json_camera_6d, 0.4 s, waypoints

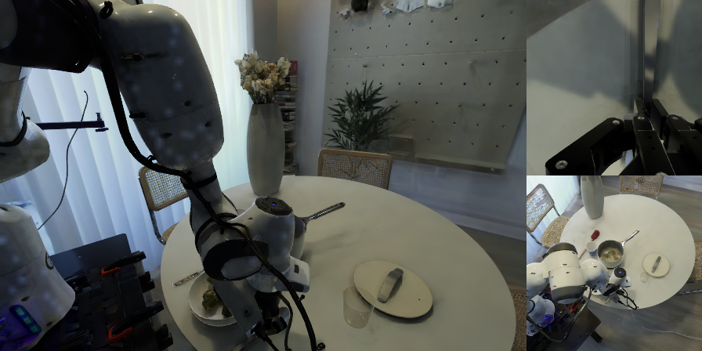R -3 364 603, -6 91 41, -59 -36 72, 8. Camera 590, -2 -92 -39
{"arm": {"position": [-0.003, 0.364, 0.603], "rotation": [-0.803, 0.197, -0.563, -0.593, -0.363, 0.718], "gripper": 0.008}}

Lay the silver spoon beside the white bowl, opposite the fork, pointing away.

{"arm": {"position": [-0.002, 0.365, 0.604], "rotation": [-0.803, 0.196, -0.563, -0.593, -0.362, 0.719], "gripper": 0.000}}
